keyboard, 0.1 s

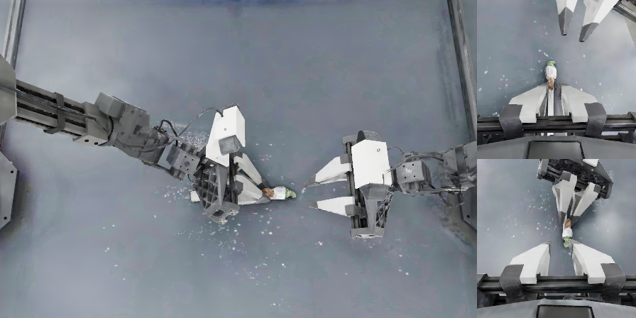R 121 722 164, -82 57 -2, -3 -1 100, 27. L 27 771 176, 81 54 -23, 1 -41 -91, 15. Camera 788, -1 96 29, 100 1 0

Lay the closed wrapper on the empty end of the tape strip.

L> a1 r2 i2
